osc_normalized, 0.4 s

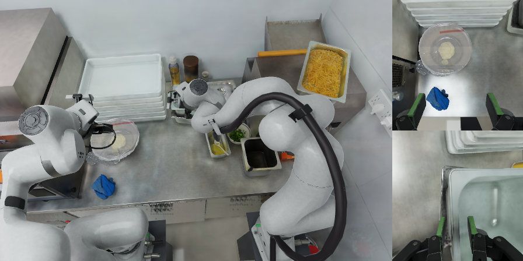R 593 35 166, 39 17 -91, 92 -9 38, 37. L 345 376 395, 47 1 -89, 0 -100 -1, 91. Camera -123 23 1099, 53 -3 -85, -8 -100 -2

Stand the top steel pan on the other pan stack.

[-0.001, 0.001, 0.003, -0.001, -0.004, -0.003, 0.99, 0.000, 0.000, 0.000, 0.000, 0.000, 0.000, -1.00]
